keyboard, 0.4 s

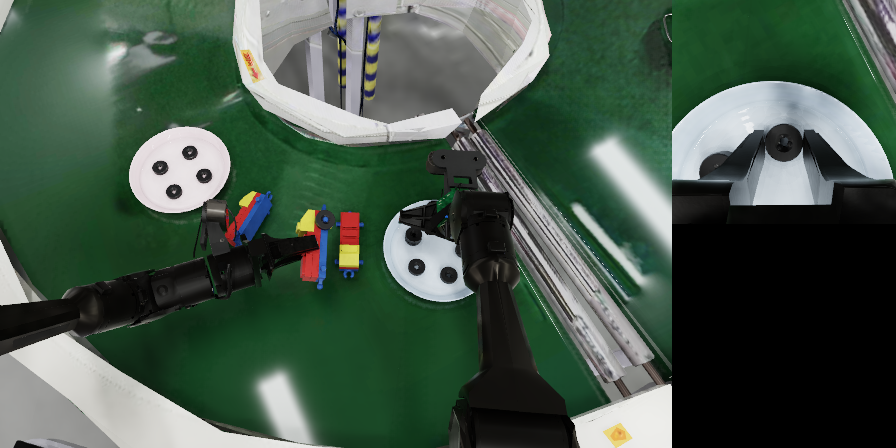R 170 721 342, 3 92 40, 100 0 -7, 27. L -42 617 257, 92 13 36, -19 97 13, 31. Camera 748, -1 90 43, 100 1 0

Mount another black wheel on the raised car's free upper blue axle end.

R> a28 r54 s9 i1 q3 j1 x27 L> x31
